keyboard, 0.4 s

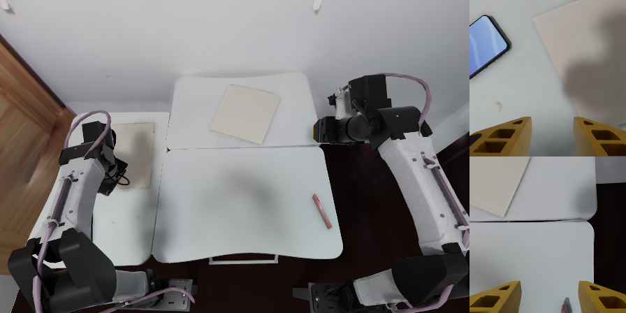R 248 565 371, -13 86 49, 99 12 5, 41. L -385 674 273, -39 91 11, 35 4 94, 30. Camera 802, -1 88 47, 100 1 0

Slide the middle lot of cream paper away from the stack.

R> a28 f15 w35 i1 q1 j2 x11 L> r1
